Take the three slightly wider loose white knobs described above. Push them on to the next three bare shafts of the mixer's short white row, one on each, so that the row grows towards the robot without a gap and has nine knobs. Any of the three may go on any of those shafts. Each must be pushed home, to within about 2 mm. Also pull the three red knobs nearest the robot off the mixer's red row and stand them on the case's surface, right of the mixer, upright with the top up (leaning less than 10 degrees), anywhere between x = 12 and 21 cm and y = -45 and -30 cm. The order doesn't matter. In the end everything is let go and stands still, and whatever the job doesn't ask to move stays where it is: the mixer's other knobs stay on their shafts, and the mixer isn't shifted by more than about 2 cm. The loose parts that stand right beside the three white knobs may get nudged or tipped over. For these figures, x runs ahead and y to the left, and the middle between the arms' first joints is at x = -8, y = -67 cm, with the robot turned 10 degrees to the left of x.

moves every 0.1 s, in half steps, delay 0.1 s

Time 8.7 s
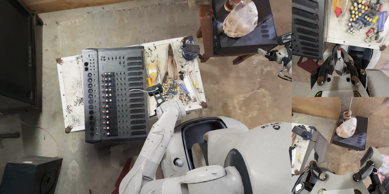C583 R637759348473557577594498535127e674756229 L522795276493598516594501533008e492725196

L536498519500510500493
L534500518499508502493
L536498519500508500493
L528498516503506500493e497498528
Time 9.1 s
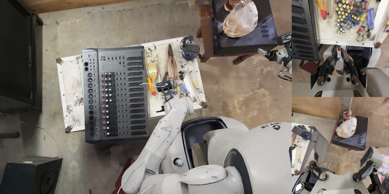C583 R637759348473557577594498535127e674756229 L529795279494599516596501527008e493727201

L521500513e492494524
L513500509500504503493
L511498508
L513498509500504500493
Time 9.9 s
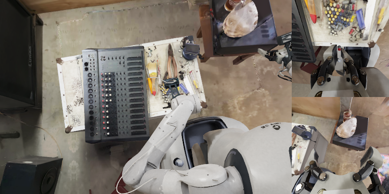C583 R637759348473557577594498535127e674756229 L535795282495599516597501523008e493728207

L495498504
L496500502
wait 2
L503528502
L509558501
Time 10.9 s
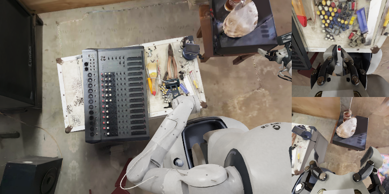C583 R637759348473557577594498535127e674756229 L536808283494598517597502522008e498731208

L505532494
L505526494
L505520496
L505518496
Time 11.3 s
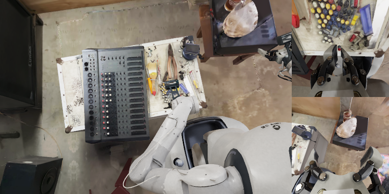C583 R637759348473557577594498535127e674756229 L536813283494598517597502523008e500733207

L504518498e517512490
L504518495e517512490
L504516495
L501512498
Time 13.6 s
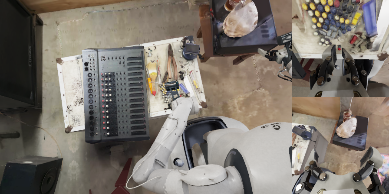C583 R637759348473557577594498535127e674756229 L537816282495598517597501523015e502735206

hold
L500480500
L500458500
L527444517506500502500
L552438533512500501500
L574460537511502498500
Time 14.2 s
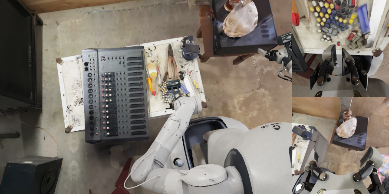C583 R637759348473557577594498535127e674756229 L541807284493598519597502524015e503735208

L573484536510502500500
L572498533509502501500e558532522
L551500522507502500500e550526509
L554502517504500498500
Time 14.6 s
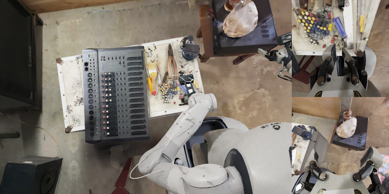C583 R637759348473557577594498535127e674756229 L555805291493596526598501522015e511739213

L556502526506498502500
L566500531507500500500e563524516
L551500525506502499500e560522502
L539512511
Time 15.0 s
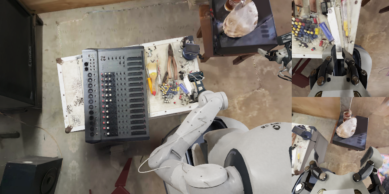C583 R637759348473557577594498535127e674756229 L565805296492595531597501522015e520743216

L527518510503500500500
L523518509e545512489
L521516505e547514483
L518514503500498497500
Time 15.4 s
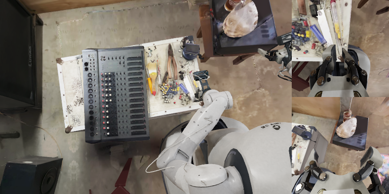C583 R637759348473557577594498535127e674756229 L570808298492594532598501522015e527745215

L512512507
L511510505502498501500
L512508504e538506486
L514508505e543506482
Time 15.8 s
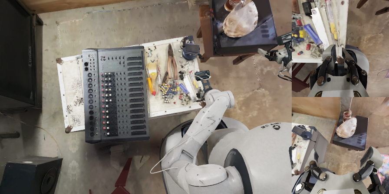C583 R637759348473557577594498535127e674756229 L572810299491594534597501522015e533746214

L513510499
L504506501
hold
hold
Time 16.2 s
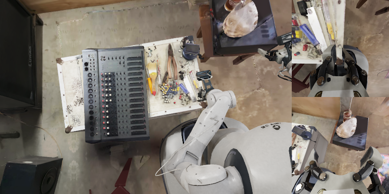C583 R637759348473557577594498535127e674756229 L573811299492594533597501523015e537747212

hold
L501504498
L502508494
L503512492
L504514495e524502480
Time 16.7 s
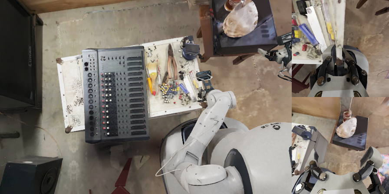C583 R637759348473557577594498535127e674756229 L573813299491594533597501523015e538747211

L503510500e527502480
L502512497
L498512499
L500514497
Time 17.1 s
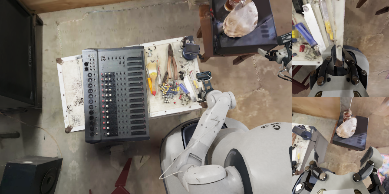C583 R637759348473557577594498535127e674756229 L573815299491594533597501523015e542747209

L501512498
L501506498e513500489
Le511500491
hold
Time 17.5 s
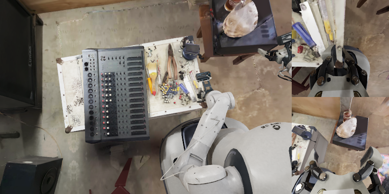C583 R637759348473557577594498535127e674756229 L574816298492594533597501523015e542747209

hold
hold
L500500500501500498485
L500500500501500498485
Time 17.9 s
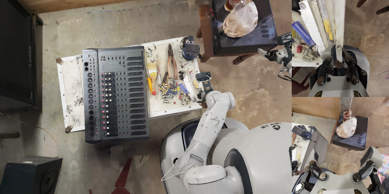C583 R637759348473557577594498535127e674756229 L574816298492594533597500523008e543747208

L497500500502500501493
L499500502502500501493
L500500500500500500493
L501480498
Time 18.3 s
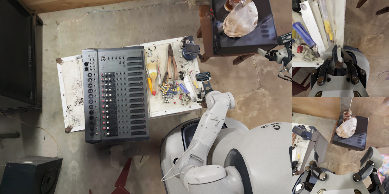C583 R637759348473557577594498535127e674756229 L573816299492594534597500523008e543747208

L501458498
L479434502503490500493
L458420499503482500493
L438442497503480500493e510500473
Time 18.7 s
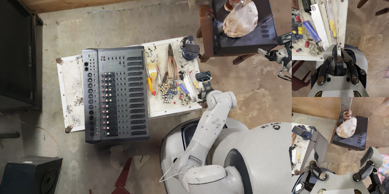C583 R637759348473557577594498535127e674756229 L568804298489594533595501530008e542747206

L432472495503482500493e520500463
L429492483498480499493
L450494491500488500493
L446494493500488500493
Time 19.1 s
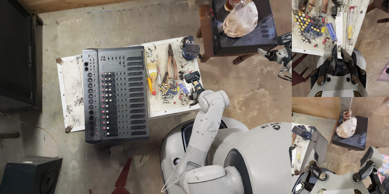C583 R637759348473557577594498535127e674756229 L557801296486594531592500539008e542747202

L435494490500484500493e512498477
L422492488502482501493e514498473
L451496489501488498493
L447496491500488500493
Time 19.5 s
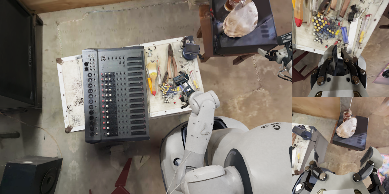C583 R637759348473557577594498535127e674756229 L545800294484594530588500548008e542747198

L435494490500484500493
L422492488500482500493e501498488
L447494491500488500493e509498491
L447496491500486500493
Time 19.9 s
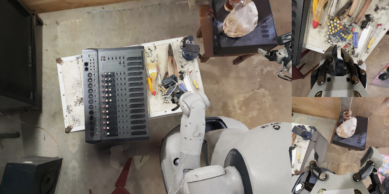C583 R637759348473557577594498535127e674756229 L533799292481594528583500556008e541747196

L437496488500484500493
L422494488502482501493
L445494490502488501493
L445496490500488500493
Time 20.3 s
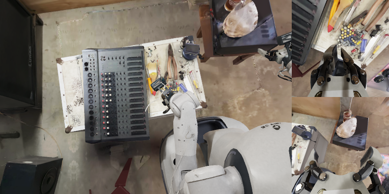C583 R637759348473557577594498535127e674756229 L522798290478594527577500564008e540746196

L435498490500486500493e500500503
L419498488500482503493e498500506
L448498494502486501493
L448498494500488500493
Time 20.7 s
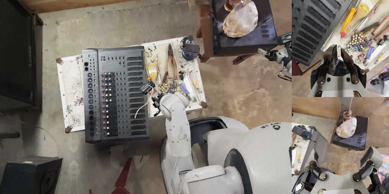C583 R637759348473557577594498535127e674756229 L509798287476594524570500572008e538746196

L434498492500486500493
L418496490502482501493
L445496494502488501493
L445496494500488503493
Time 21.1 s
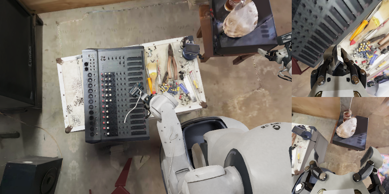C583 R637759348473557577594498535127e674756229 L498798285474594522563500577008e535746197

L436498493500486500493
L421498489500482500493
L443498493502488501493
L445498494502488501493
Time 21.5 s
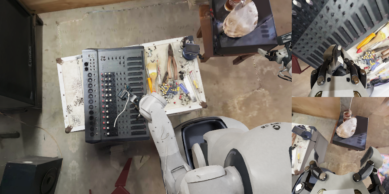C583 R637759348473557577594498535127e674756229 L486798283472594520556499583008e532746199

L434498492500484500493
L421496489500482500493
L446498493500488500493
L446498493502488501493
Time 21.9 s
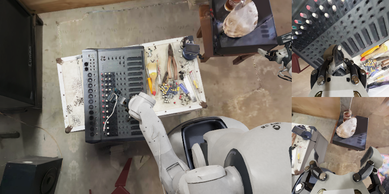C583 R637759348473557577594498535127e674756229 L473798281470594516547499588008e527745202

L436498493502486501493
L428496490500484503493e459490512
L445496494500488500493e461490509
L456506495499492502493
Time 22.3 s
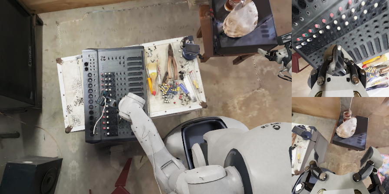C583 R637759348473557577594498535127e674756229 L462798279469594514539500592008e523744204

L467514498500492500493
L475516497500494500493
L478512499502494501493
L483508500
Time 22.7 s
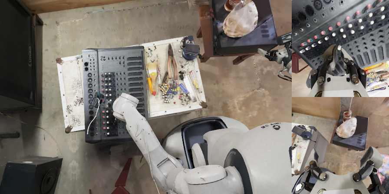C583 R637759348473557577594498535127e674756229 L457801279468594512535500594008e520744205

L486508499e481494499
L487506501500498500493e480492497
L485508497497496500493
L488510499
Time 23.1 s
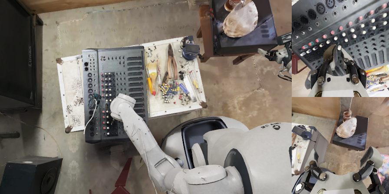C583 R637759348473557577594498535127e674756229 L455803278468594511533500594008e518743205

L489504502
L492500501
L496498502
L498498503
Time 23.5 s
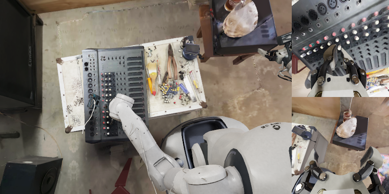C583 R637759348473557577594498535127e674756229 L454804278468594511533500594008e518743206

L498498503
L498498503
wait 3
L503504500
L507510498
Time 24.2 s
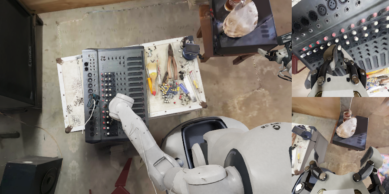C583 R637759348473557577594498535127e674756229 L454803278468594512533500594008e518743206

L508512496
L506514495
L504512495
L502510497
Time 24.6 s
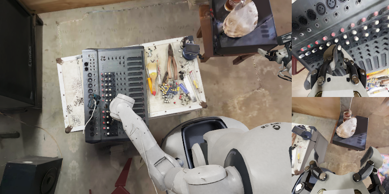C583 R637759348473557577594498535127e674756229 L454805278468594512533499594008e518743206

L501510498
L500510500
L500508503e492498497
L502506501e492498494
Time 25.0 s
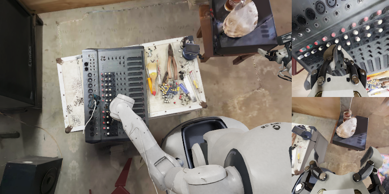C583 R637759348473557577594498535127e674756229 L454807278468594512532499595008e518743206

hold
hold
hold
L501508498
L501514498
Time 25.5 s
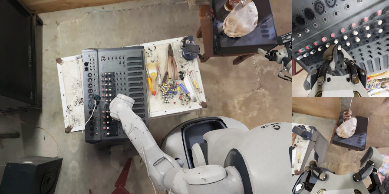C583 R637759348473557577594498535127e674756229 L454807278468594512533499595008e518743206

L501514498
L502508501
hold
hold
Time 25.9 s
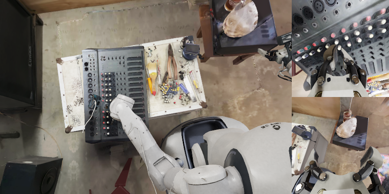C583 R637759348473557577594498535127e674756229 L454809278468594511533500595008e518743206

hold
L502502501500500500514
L502502501500500500510
L502502501500500500507
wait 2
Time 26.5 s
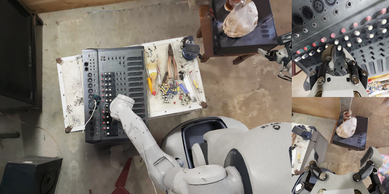C583 R637759348473557577594498535127e674756229 L454809278468594511533500595017e517743206

hold
L500482497
L499464494
L488464466498500496500
L480474439497500490500
L479484437496498492500
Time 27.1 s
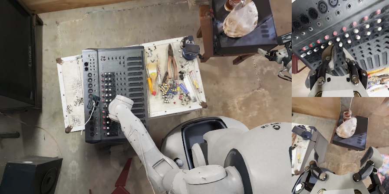C583 R637759348473557577594498535127e674756229 L453803273472595511533499594017e515742202

L479490437496498492500
L481496434495500489500e469478450
L476496431496498492500e465474447
L481496444494500495500
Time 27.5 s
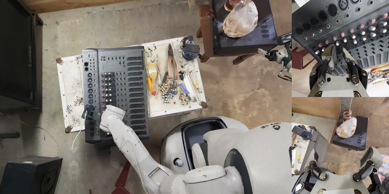C583 R637759348473557577594498535127e674756229 L450801262478597509533498595017e512739195

L487504456495500496500
L489508465498500496500
L489510467e480482473
L490508473497498498500e476478472
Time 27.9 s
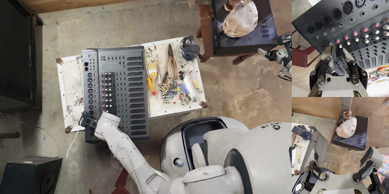C583 R637759348473557577594498535127e674756229 L448802256482598509532498595017e509737190

L491508471
L495508479
L496506482500500497500
L496504482e480480480
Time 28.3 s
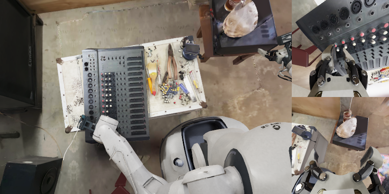C583 R637759348473557577594498535127e674756229 L447804252483598507533499594017e506734187

L494504481e477476478
L493504480496502499500
L498504489
L499500494
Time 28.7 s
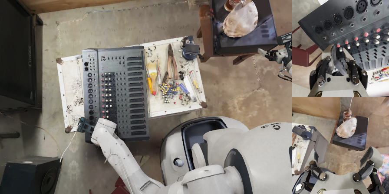C583 R637759348473557577594498535127e674756229 L446804250484598507533499595017e504731184

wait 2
L500506497
L498512499
L497514500497500500500
L500514503e487490501
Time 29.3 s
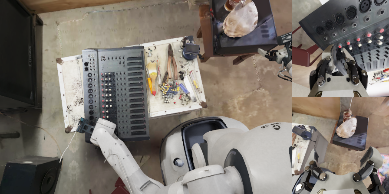C583 R637759348473557577594498535127e674756229 L446806249484599505533500594017e503731184

L500514503e487488498
L498514496
L501510496
hold
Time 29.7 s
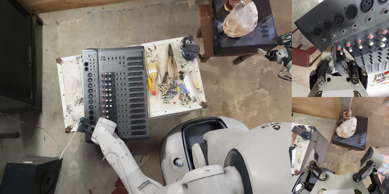C583 R637759348473557577594498535127e674756229 L446808249484599505533501594017e502730185

hold
hold
L500500500500500500483
L500500500500500500483
L500500500500500500493
